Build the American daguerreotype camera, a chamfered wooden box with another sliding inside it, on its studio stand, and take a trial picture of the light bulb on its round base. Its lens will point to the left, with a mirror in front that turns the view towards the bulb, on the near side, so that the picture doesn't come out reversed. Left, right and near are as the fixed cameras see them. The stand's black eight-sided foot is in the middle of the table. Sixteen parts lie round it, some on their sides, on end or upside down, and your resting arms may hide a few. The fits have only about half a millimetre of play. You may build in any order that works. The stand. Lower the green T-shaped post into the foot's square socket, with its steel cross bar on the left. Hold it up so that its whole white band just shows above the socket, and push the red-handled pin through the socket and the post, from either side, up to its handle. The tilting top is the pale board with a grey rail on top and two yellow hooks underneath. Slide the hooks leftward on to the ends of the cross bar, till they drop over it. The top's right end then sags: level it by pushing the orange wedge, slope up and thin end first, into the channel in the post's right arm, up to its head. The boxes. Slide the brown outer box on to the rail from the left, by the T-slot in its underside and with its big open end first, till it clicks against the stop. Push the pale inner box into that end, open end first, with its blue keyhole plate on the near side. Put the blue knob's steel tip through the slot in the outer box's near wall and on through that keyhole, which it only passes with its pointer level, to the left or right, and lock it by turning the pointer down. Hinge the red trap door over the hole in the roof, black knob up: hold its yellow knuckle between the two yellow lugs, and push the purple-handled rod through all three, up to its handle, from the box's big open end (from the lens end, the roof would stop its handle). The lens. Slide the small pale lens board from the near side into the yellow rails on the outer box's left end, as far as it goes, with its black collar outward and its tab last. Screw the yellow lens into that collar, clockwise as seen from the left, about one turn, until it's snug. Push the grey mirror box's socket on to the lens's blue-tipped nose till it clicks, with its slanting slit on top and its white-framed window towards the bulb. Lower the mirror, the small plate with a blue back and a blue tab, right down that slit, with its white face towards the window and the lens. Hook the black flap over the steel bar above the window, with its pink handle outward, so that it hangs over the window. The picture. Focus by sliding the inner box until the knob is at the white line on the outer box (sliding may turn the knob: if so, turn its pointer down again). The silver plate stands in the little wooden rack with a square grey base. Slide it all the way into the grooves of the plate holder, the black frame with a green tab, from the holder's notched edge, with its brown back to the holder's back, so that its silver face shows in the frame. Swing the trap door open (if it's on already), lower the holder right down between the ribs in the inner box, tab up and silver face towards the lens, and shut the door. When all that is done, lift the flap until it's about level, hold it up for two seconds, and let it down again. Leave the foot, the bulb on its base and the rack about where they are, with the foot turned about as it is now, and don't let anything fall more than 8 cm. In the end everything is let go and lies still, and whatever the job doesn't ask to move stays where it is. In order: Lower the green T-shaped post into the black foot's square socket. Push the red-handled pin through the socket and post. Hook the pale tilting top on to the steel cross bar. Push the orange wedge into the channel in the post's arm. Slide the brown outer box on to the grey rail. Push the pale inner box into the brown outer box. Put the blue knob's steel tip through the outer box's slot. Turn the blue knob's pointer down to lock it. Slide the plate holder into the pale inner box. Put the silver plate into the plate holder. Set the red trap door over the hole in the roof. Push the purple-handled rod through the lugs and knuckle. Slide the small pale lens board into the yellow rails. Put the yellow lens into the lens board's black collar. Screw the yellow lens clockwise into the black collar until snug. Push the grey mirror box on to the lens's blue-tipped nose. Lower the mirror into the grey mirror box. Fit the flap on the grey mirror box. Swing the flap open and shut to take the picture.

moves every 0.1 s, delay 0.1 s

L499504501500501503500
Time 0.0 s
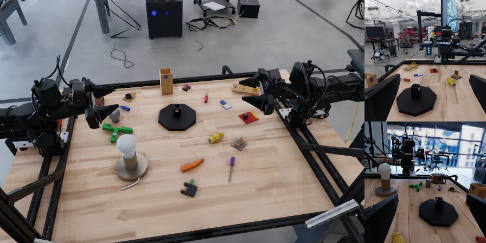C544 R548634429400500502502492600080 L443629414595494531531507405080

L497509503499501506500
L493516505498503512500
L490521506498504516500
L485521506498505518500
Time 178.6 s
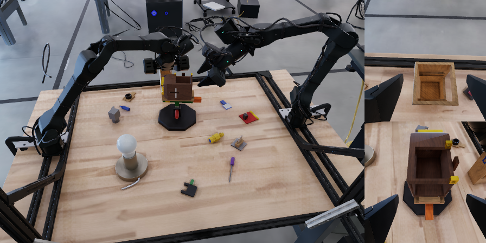C544 R512634445427569500501501600079 L478653494489571569599500517073

L499508508
L499507507
L499506505
L500503504
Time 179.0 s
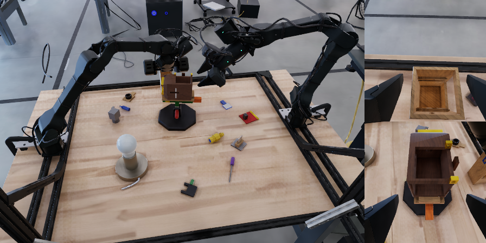C544 R512634445427569500501501600079 L477656496489571569599499517073

L500504503
L500503503
L499503504
L500504503
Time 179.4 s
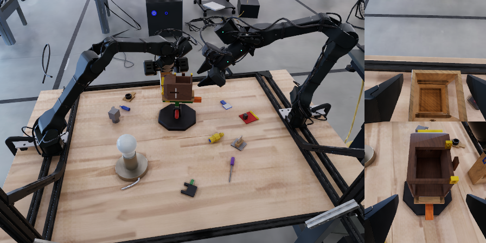C544 R512633445427569500501501600079 L477657498489571569599499517073

L501503502
L500502501501500500460
L500500501501500500460
L500501501500500500460
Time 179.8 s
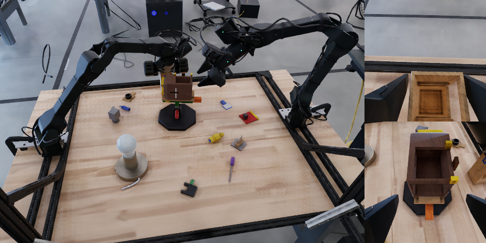C544 R512633445427569500501501600079 L477658498489571570599499517053

L500500500500500500460
L500500500500500500460
L500499500500500500460
hold
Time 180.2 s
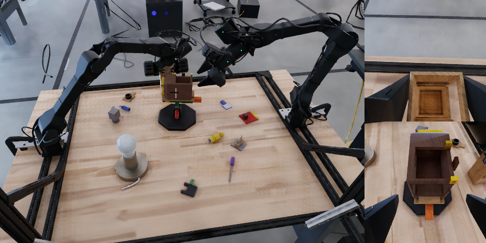C544 R512633445427569500501501600079 L477658498488571570599500517053

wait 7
L500495500
L500490500
L497479497
L494472494501500499490
L485466483502499497490
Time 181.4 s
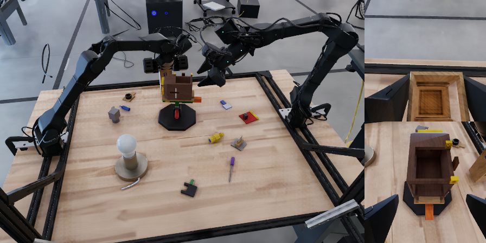C544 R512633445427569500501501600079 L476651497489571570599500517053

L477466474502499496490
L473465467503499494490
L474465464504499493490
L475466462504498493490
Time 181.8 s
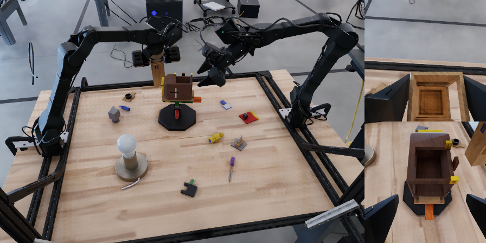C544 R512633445427569500501501600079 L468638487492569572598493517053

L477466461504498492490
L479467459505498491490
L482467457505498489490
L486469455505498488490
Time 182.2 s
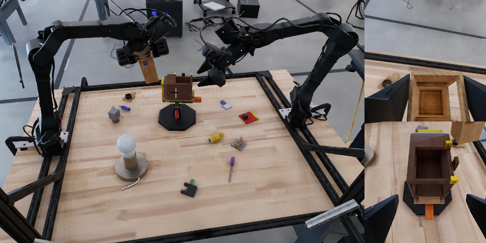C544 R512633445427569500501501600079 L460624472499564577596480519053

L488470454505498487490
L493476459504498487490
L497481464503499488490
L499484467503499488490
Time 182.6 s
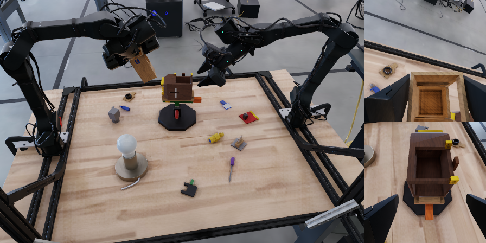C544 R512633445427569500501501600079 L456612454508558581590462519053

L499490480502499493490
L503492479501499492490
L507491473502499489490
L509490468502499487490
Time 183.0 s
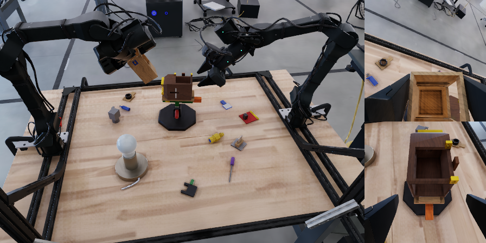C544 R512633445427569500501501600079 L457608444514555583585451518053

L513493469502499485490
L517496469501499485490
L517498473501499487490
L520502477500499487490
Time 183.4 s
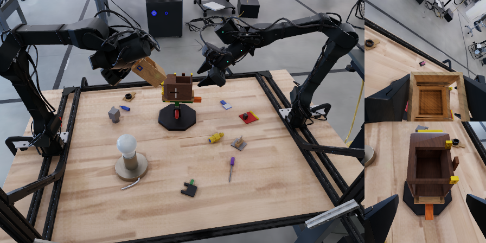C544 R512633445427569500501501600079 L463605431524549584573434518053

L525504477500500486490
L525506477500500486490
L526508480500499487490
L529511483500500488490
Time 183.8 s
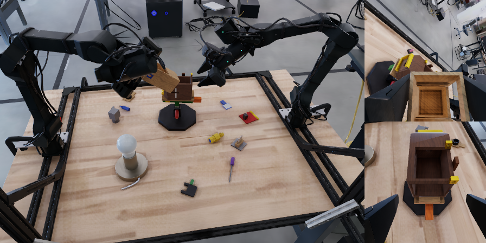C544 R512633445427569500501501600079 L473607421533543584557420518053

L531513483499500488490
L519507489499500492490
L519509492499500492490
L525513492499500491490
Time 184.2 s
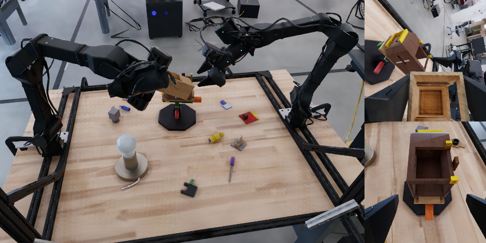C544 R512633445427569500501501600079 L482611417538539584547414519053

L532517489499500490490
L520510493499500494490
L520510495499500494490
L526513495499500492490
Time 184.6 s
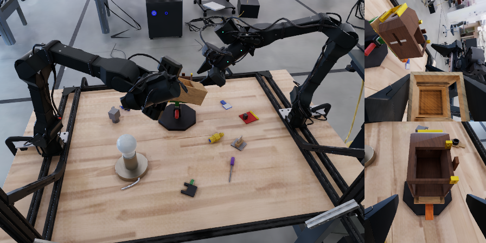C544 R512633445427569500501501600079 L492617413542536583538410520053

L533518493498500490490
L521511495499500494490
L520512497499500495490
L526516498499500494490
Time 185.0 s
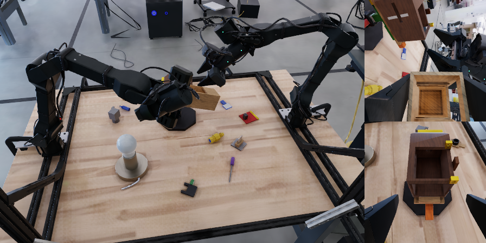C544 R512634445427569500501501600079 L501622411545533583529407522053

L532520497498501493490
L520512499499501496490
L517511500499500497490
L519513500499500496490
